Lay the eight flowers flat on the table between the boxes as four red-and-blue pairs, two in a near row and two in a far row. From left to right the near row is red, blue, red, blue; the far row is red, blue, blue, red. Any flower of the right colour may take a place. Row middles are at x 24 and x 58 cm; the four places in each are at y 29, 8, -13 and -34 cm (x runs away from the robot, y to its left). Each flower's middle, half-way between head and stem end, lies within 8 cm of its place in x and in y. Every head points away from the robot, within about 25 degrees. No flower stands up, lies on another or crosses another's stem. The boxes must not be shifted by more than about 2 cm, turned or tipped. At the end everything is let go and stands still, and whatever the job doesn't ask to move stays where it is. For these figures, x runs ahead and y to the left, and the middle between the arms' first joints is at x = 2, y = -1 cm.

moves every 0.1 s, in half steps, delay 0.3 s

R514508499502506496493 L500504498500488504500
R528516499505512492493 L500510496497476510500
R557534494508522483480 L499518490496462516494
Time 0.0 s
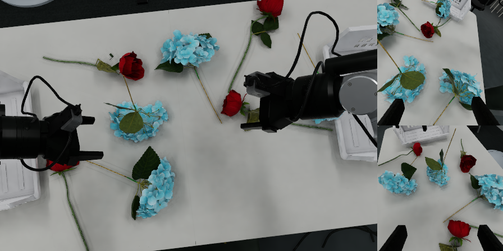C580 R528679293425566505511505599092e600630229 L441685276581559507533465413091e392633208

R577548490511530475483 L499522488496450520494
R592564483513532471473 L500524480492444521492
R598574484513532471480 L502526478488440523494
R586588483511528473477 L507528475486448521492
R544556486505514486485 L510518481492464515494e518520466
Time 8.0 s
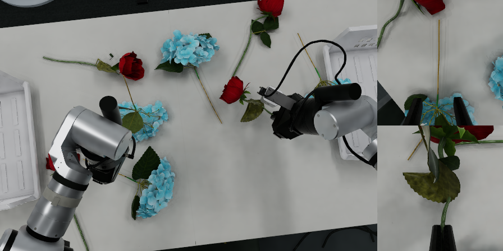C580 R557721295464591519546500589004e600629231 L444713259491597476536526590043e424650216

R457504447498522500497
R443504430498532500497
R422504414500536502497
R415504405500540502497
R410502402500544502497
R408504402498544504497
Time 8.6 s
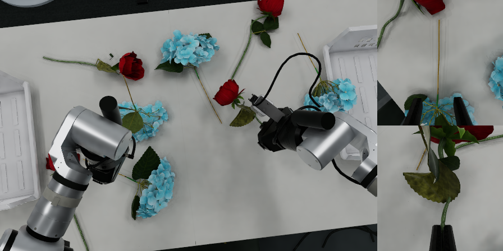C580 R547721285470591527565499576004e600632223 L444713259491597476536526590043e424650216

R405504404497544506497
R407506404498546504497
R416524413498540504497
R425540424498532504497
R460554456496518502497
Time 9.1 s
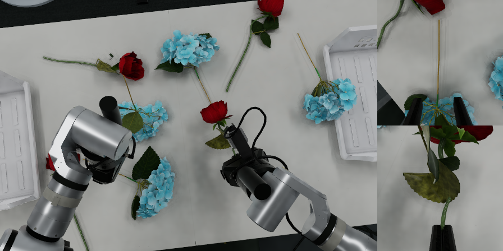C580 R527722263484591538590498543004e587648202 L444713259491597476536526590043e424650216

R482558480496504502497
R502542498
R502524502
R500508504
hold
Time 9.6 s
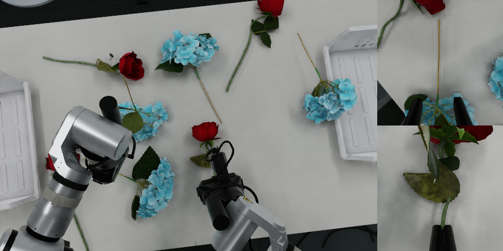C580 R516733251490592539597500526004e572654190 L444713259491597476536526590043e424650216

hold
hold
R502500502502500500525 L503518494502500500493
R502500502502500500525 L505536488502500500493
R502482496500500500517 L507560473498500500486
R505466490 L509576469498500498489e495504487
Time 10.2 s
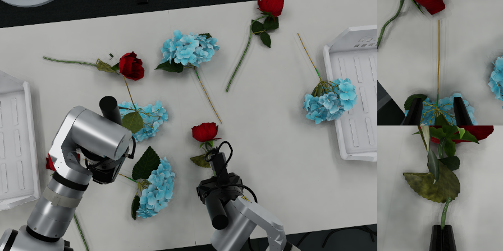C580 R515735251490591539596500526007e571654191 L444714260491597477536525590041e424650215

R510432501506502503500 L505564472498500500494e491500493
R521410508512502503500e542482482 L492544481
R537418552529504507510e549480489 L495520491500500500474
R551438586539506508510 L499506494500500500474
R547466607530516505509 L500502496500502500487
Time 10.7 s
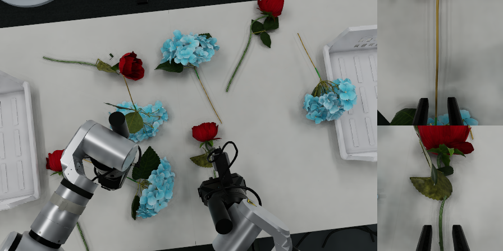C580 R517724252489590542597500525027e574653189 L446728255491597477535524590027e423651213

R534484618518524504500
R513496630510530505500 Le489494507
R502502633503534506500 Le487492509
R494506634497536508500 L498486502
R490510634495536508500 L502472502
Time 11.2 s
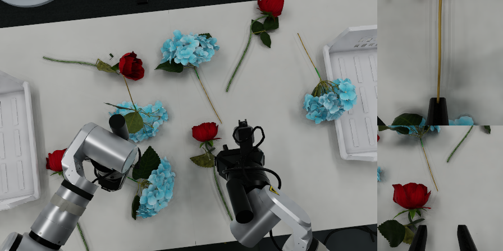C580 R527714276493578563599500511040e577652194 L445730254491597477535525590000e423651213

R487508627495534508500 L502452500
R486506619495532508500 L500438500
R487502589497522508500e464472599 L498448500e467482513
R485498563499514506500e484470577 L498462500e464478516
R500496534 L496480500
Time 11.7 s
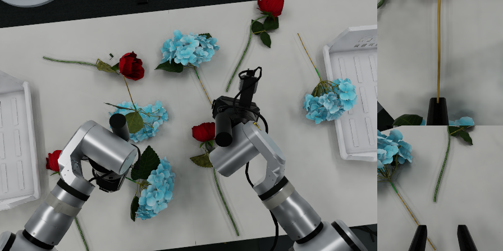C580 R528718308510580559597504478040e560655217 L446722254490597477536525590000e420649213

R501494514 L500494500
L500500496
hold
hold
L502500496
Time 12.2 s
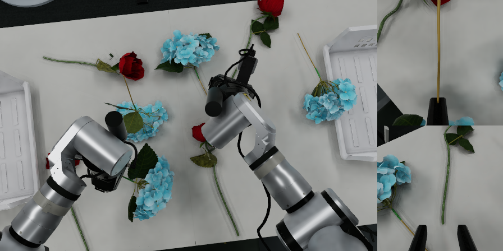C580 R527718318513581557594507468040e555651231 L445716255491597478536524590000e415647215

hold
hold
hold
hold
L500482500500498500500
L502464498500496500500
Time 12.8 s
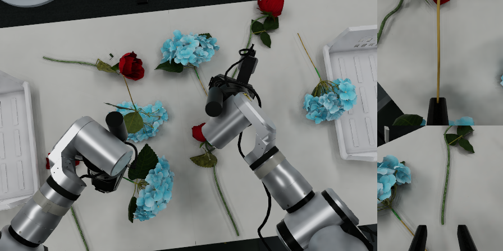C580 R527718318513581557595507468040e555651231 L445716254491597477536525590000e415646215

L513438495500476500500
L521420490500454498500e464472518
L529434487502442498500e458470514
L522454486502438502500
L533472477500436500500
L533480477500432498500e492506477
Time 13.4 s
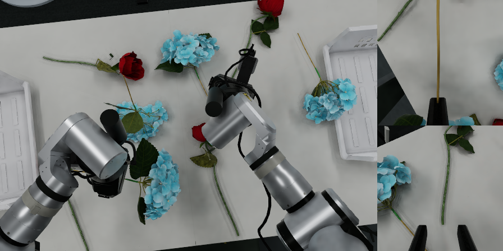C580 R527718318513581557595507468040e555651231 L449703252498597475512525596000e411644216

L537488476498434498500e493508473
L530492479498434500500
L534492477500432498500
L536494478500432498500
L537496476500432498500e496510459
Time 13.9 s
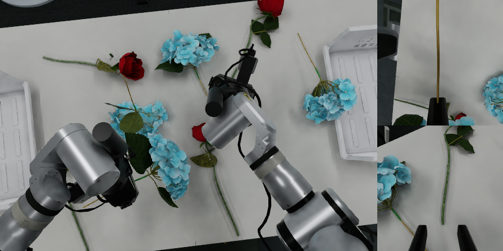C580 R527718318513581557595507468040e555651231 L458696247511597478453525585000e408644212

L535498475500432498500e492504461
L531506473500436498500
L535512471498434498500
L537530470498432498500e525518436
L539548472498434496500e534518425
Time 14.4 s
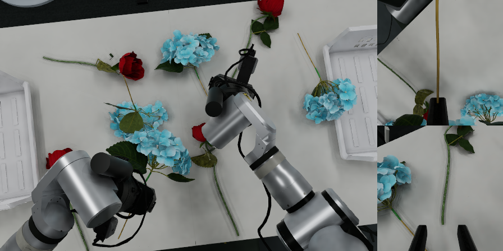C580 R527718318513581557595507468040e555651231 L466695242523597491411524539000e410648201

L525586474498458498500
L516618480496480498500
L502620484496492502500
L499606490e539510476
L501574492e534510485
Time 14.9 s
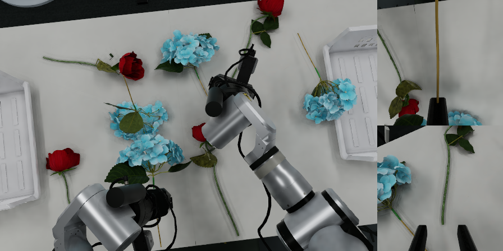C580 R527718318513581557595507468040e555651231 L474709238526596504404527491000e417653186

L501548494
L498522500
L498508500
hold
hold
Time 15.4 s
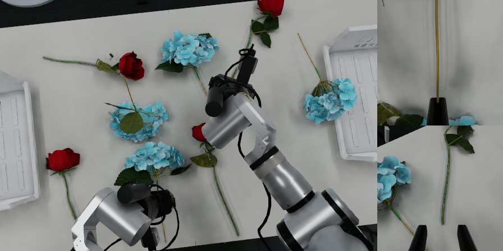C580 R527718318513581557595507468040e555651231 L474729236526597503404526488000e423655181

R500514504500498498500 L500500502500500500528
R499528508503498494500 L500500502500500500528
R503550512505496490486 L494482501500500500519
R498566516507494491486e469482531 L488462499
R501562514505496492492e466478539 L469432493502506498500
R502544516503496494500 L453412485502512496500
